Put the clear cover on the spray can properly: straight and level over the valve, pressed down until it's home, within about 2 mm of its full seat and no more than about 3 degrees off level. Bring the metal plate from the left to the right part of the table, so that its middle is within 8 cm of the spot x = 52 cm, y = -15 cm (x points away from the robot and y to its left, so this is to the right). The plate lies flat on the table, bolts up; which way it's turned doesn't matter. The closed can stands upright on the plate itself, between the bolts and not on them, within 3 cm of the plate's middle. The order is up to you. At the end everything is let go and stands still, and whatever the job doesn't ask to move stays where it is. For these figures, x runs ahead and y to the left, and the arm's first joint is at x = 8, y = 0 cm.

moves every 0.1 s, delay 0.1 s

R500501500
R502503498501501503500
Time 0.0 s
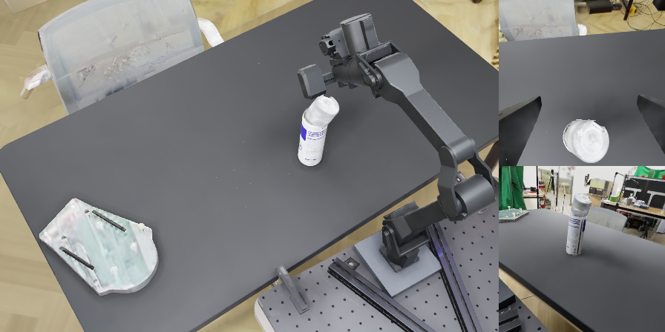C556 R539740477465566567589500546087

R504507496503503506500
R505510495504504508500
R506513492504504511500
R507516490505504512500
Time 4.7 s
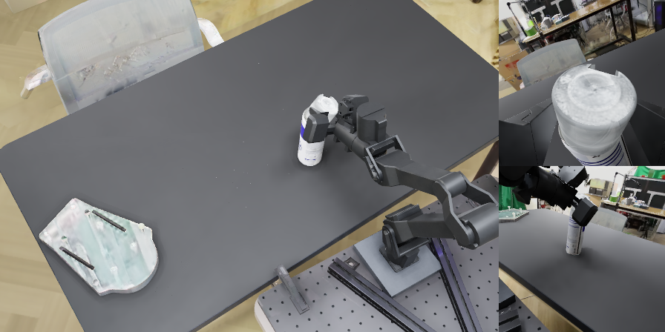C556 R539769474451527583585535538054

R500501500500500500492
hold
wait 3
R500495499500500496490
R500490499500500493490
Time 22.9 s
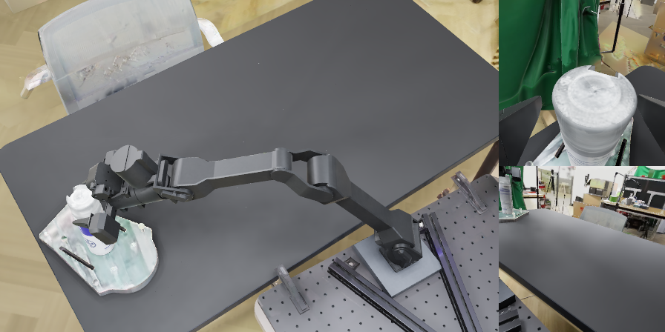C556 R414764406410544506507501600087

R529501498
R514501499
R503500500
hold
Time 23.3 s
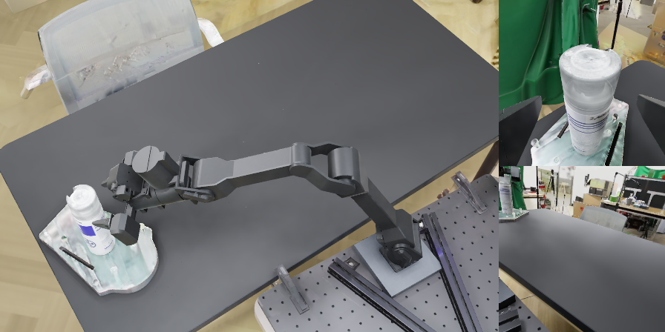C556 R422764406410544506507501600087

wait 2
R501505501
R503518504500503500500
R507535507500506500500
R514548509500508500500
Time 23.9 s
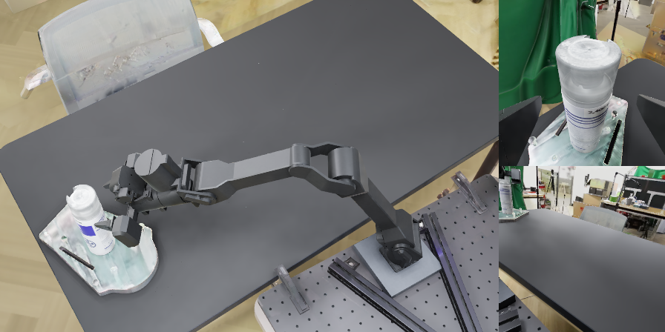C556 R424770408410543509510500599087

R521556510500509500500
R528556510501510501500
R533551510501510501500
R534542509500509501500
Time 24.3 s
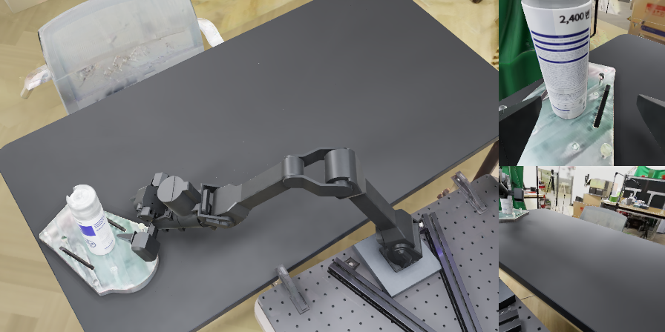C556 R435791412412542522523499597087

R529532507500507501500
R519519504501504500500
R508508502
R501501500
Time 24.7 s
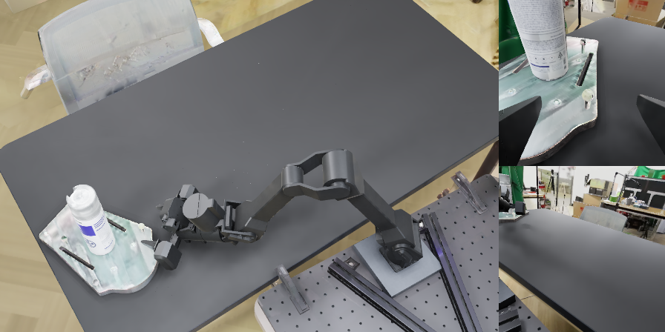C556 R443800414413542528530499595087

R499499500
hold
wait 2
R497504501500500501460
R493507502500500501460
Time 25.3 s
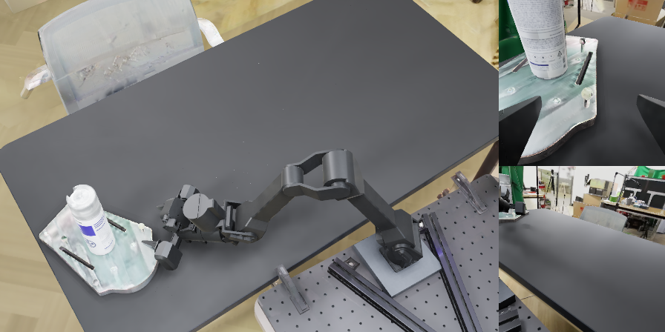C556 R443800414413541528530499595071

R493508502500500500463
R494506502499500500485
R495507502499500500505
R494507502
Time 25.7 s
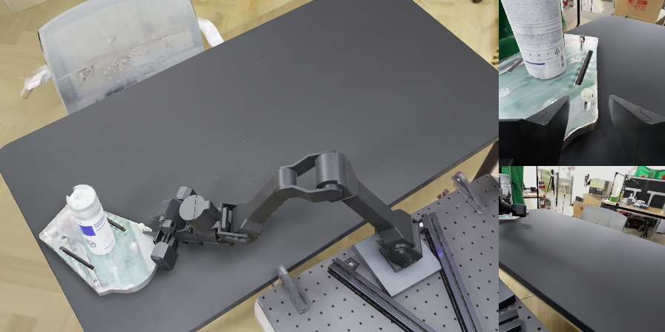C556 R441803415413541528530499595035

R495505501
R496504501
R495504502
R494503502
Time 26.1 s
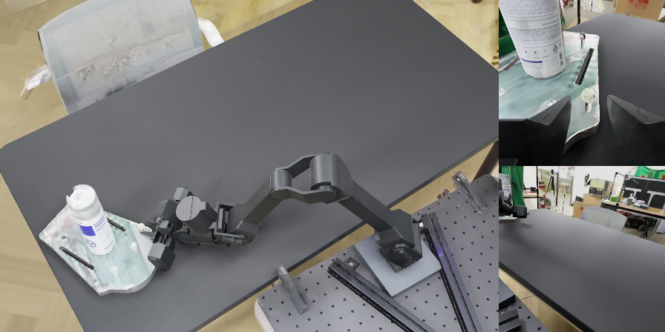C556 R439805416413541528530499595033

R495503501
R496503500
R496502501
R497503501
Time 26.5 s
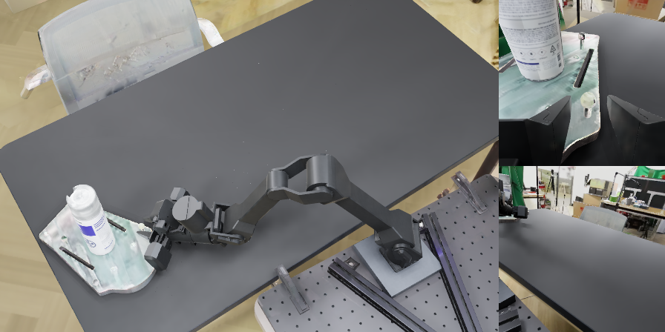C556 R437805416413541528530499595033

R497502501
R496502500
R496502501
R496503501
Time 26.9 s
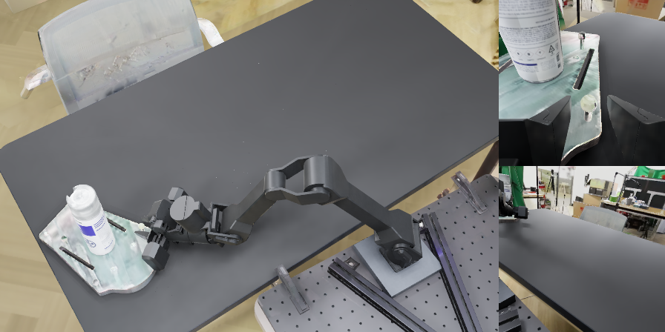C556 R435806417413541528530499595033

R496502501
R496502501
R496502501
R497503501
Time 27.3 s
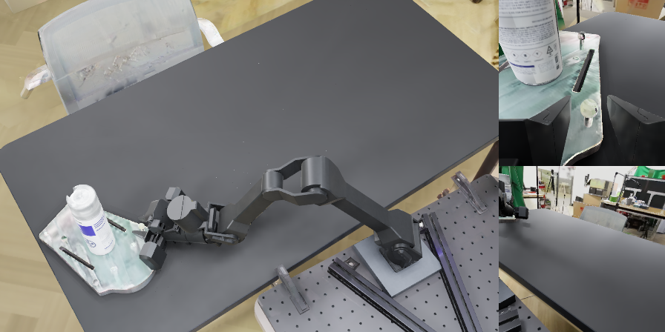C556 R434807417413541528530500595033

R498502500500500499467
R499501499501500500467
R500501500500500500482
R501501501500500500492
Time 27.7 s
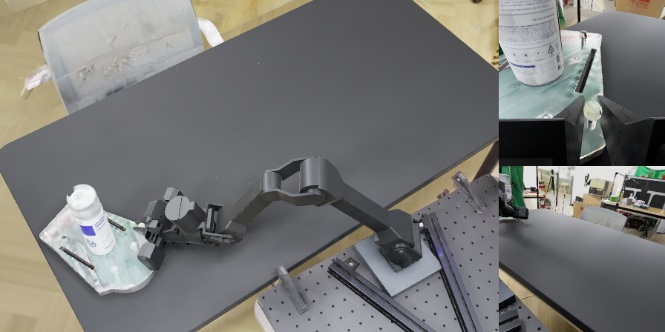C556 R433807417413541528530499595009

R501501501500500500492
R501501500500500499492
hold
hold
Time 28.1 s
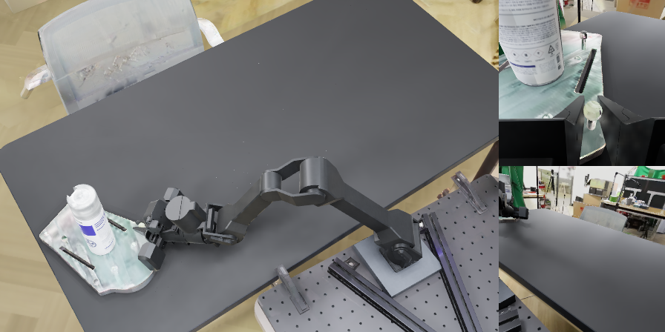C556 R433807417413542527530499595009

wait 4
R500501502
R501501503500499500492
R502500506500498500492
R503501510500498500492
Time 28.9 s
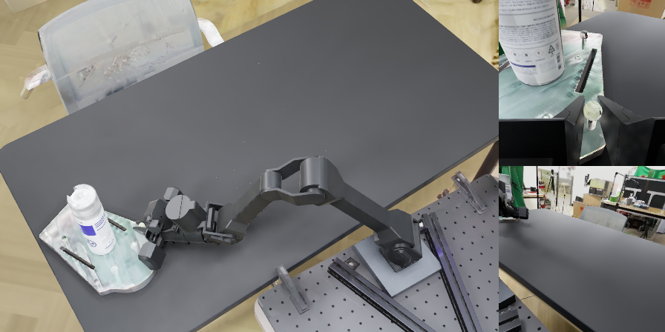C556 R434807417413541526528500596009

R504500513500497500492
R504500515501496500492
R505501516501496500492
R505500516500497500492
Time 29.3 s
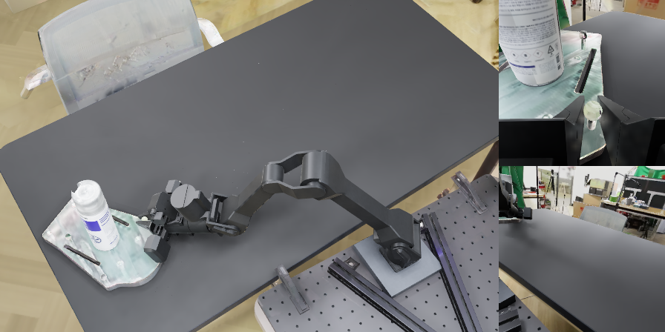C556 R435807422411541521523499597009

R505500515500497500492
R504500514500498500492
R505501513500497500492
R505500515500497500492
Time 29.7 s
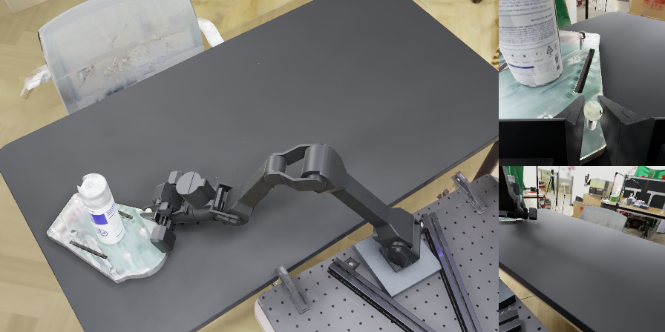C556 R436807427410541516518500598009

R506501516500497499492
R506500516500498500492
R506501516500498500492
R505500513500498500492
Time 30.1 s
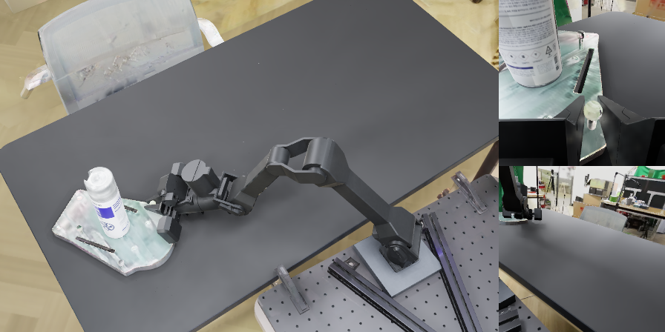C556 R438807432410541512514501599009

R505500513500498500492
R506500515500498500492
R506500516
R506500516500498500492
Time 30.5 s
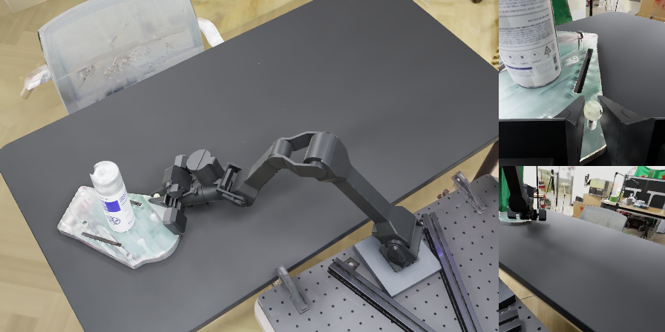C556 R440807437409541509510501599009

R506501515
R505500513500498500492
R505500513
R506500514
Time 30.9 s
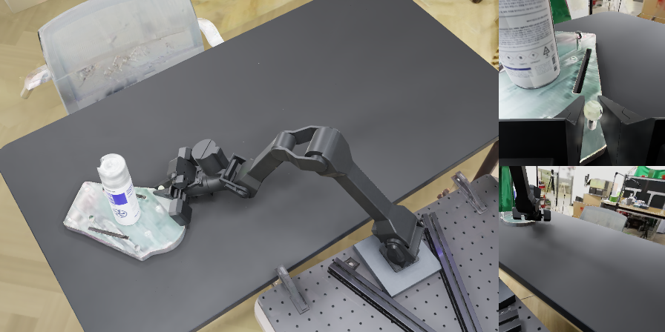C556 R442807442409541506507501600009

R507499516500502500492
R507499518
R507500516
R506500514
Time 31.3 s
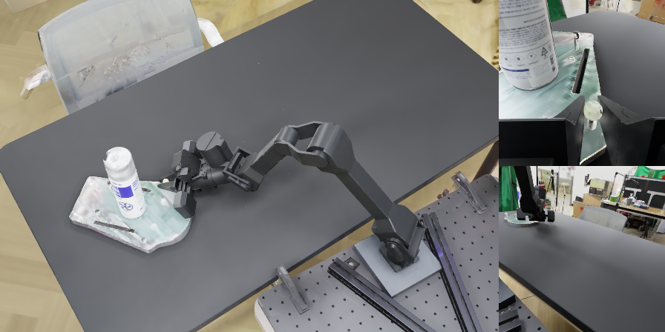C556 R445808447409541507509501600009

R506501513500502500492
R506499514
R507500515500503500492
R508500517500503500492
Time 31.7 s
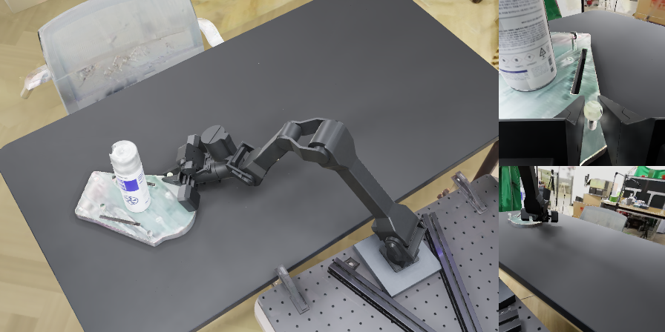C556 R447808452409541509510501599009

R508500516500503500492
R506500513
R506500513500503500492
R507500514501504500492
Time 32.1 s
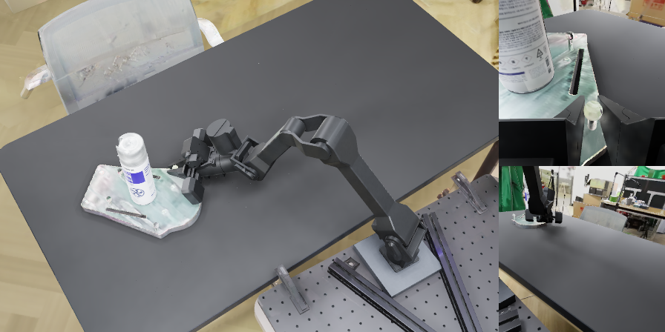C556 R449808456410541511513501599009

R508500515500504500492
R508500516500504500492
R508500517500504500492
R507499513500503500492
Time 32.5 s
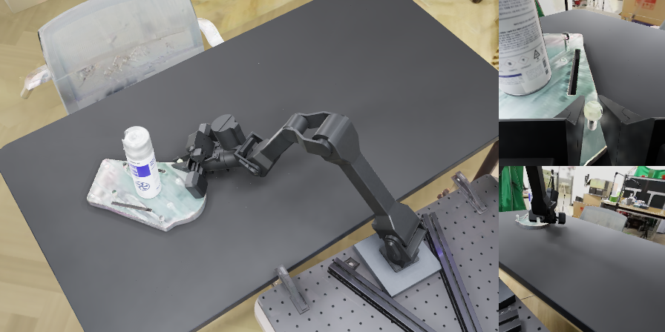C556 R452808462410541515517501598009

R507499512500503500492
R508500514500504500492
R509500515500504500492
R510499515500504500492
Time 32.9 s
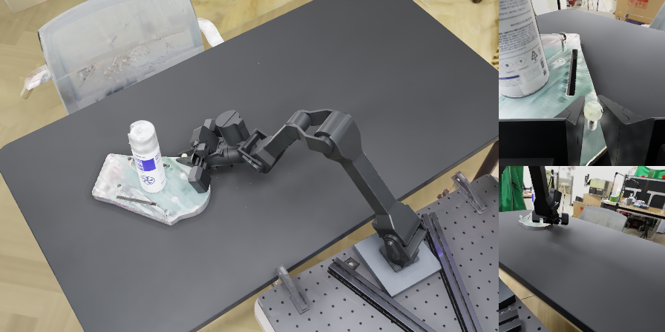C556 R455808466411541519521501598009

R510500515500504500492
R508500512
R508499513500503500492
R509500514500503500492
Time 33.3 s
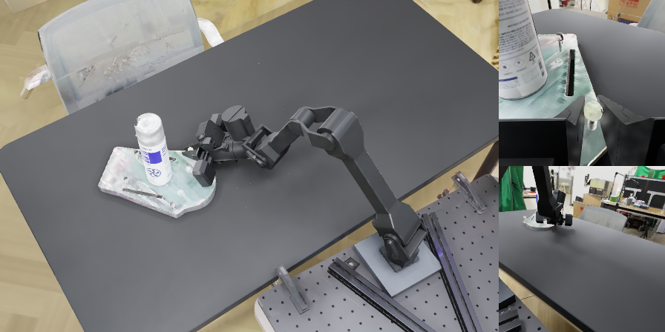C556 R458808471412541522525501597009

R509500514500504500492
R510499515500504500492
R510499514500504500492
R508499512500503500492
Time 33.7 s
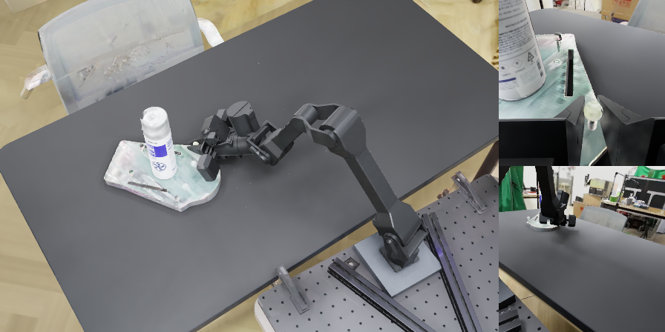C556 R462808476413541526529501596009

R508500512500503500492
R509499513501503500492
R511499515500504500492
R511500515500504500492
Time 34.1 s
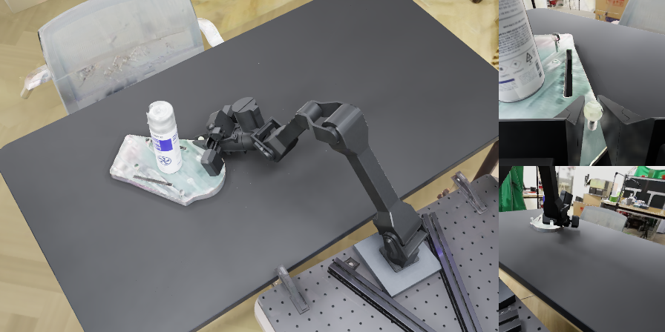C556 R465808480414541529532501595009

R510500514500504500492
R508499512500503500492
R509500511500503500492
R510499512500504500492
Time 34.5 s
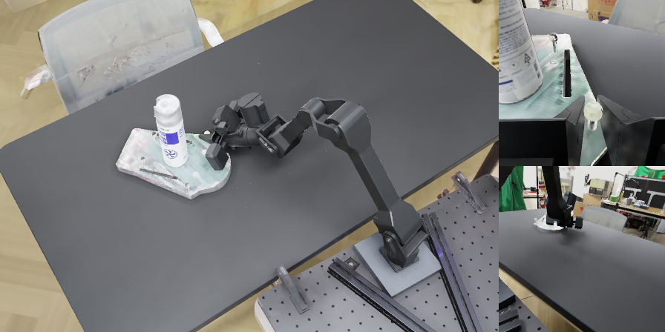C556 R468808484415542532535501594009

R512499514500504500492
R512500514500504500492
R512500514500504500492
R509500510501503500492
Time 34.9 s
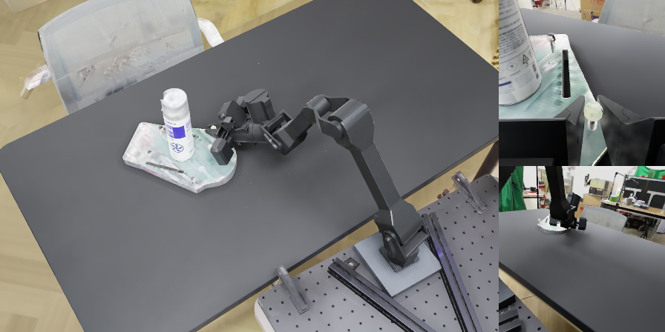C556 R472808489416542536540501592009

R510499510501503500492
R511499511500503500492
R513499513500504500492
R513499514500504500492
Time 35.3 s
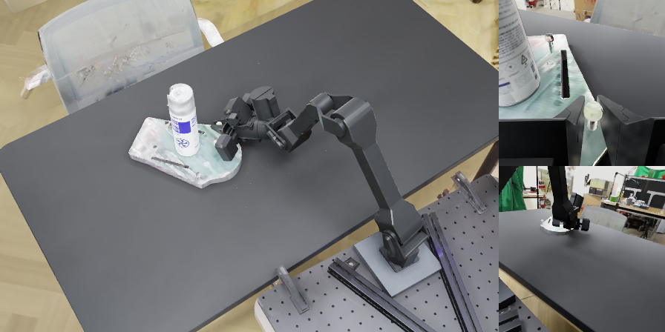C556 R475808492417542538542501591009

R512499513500504500492
R509499511500503500492
R510499510500503501492
R511499511500504501492
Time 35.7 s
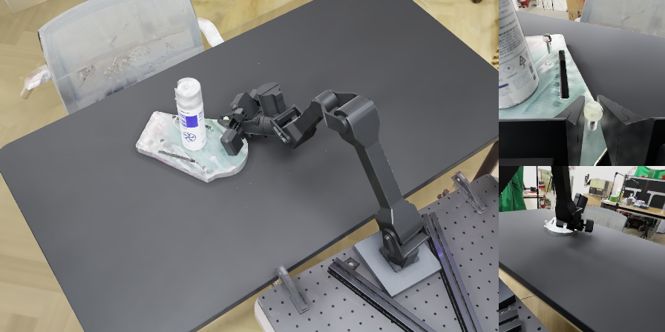C556 R480808496419542542546501589009

R513499512501504500492
R513500512500504500492
R513500511500504500492
R511499510500503500492
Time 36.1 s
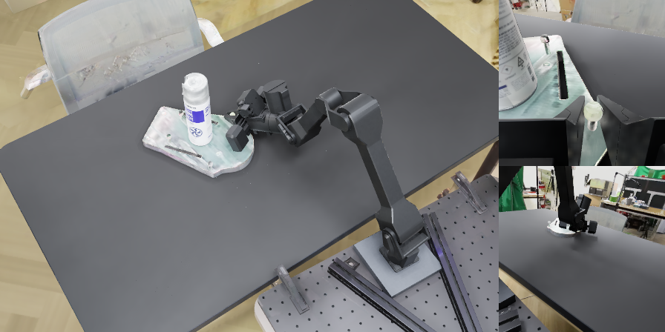C556 R484808500421541545550501586008

R511500509500503500492
R513499510500504500492
R514499511500504500492
R514499511500504500492
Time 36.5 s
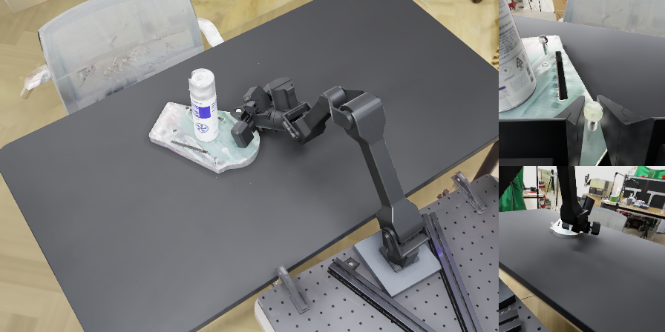C556 R488808503422541548553501585009

R514499511500504500492
R511500509500503500492
R511499509501503500492
R513500508501503500492
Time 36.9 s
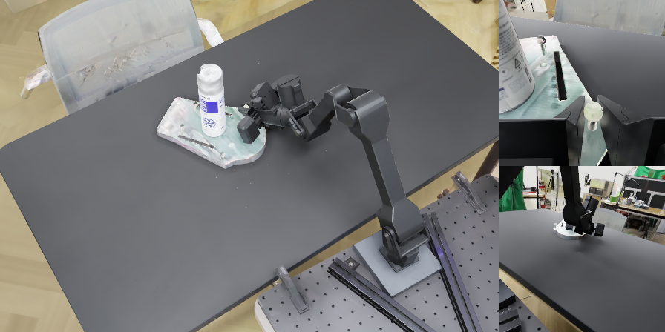C556 R493808506425542551557501582008

R514500509500504500492
R515499510500504500492
R515500510500504500492
R512500508500503500492
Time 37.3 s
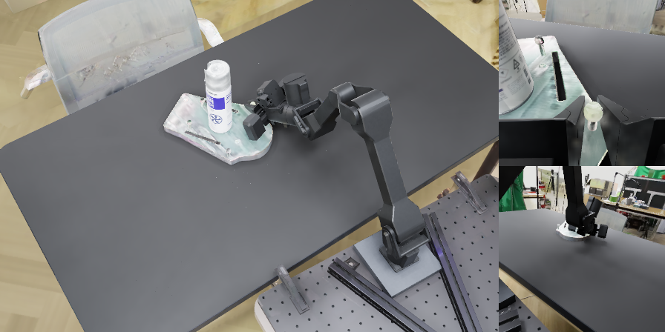C556 R498808509427541554560501580008

R512499508500503500492
R513500508500503500492
R515499509500504500492
R516499509500504500492
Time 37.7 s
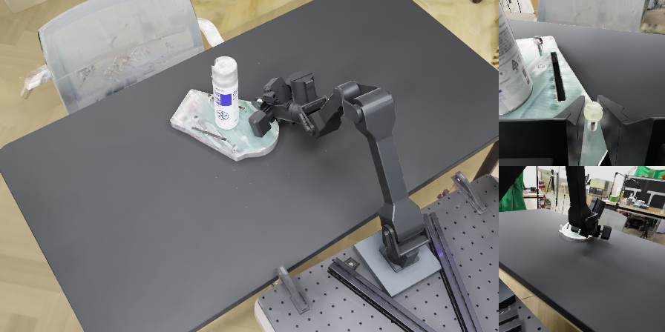C556 R503808512429541557563501578008

R515499508501504500492
R513500507500503500492
R512499506500503500492
R514499507500504500492
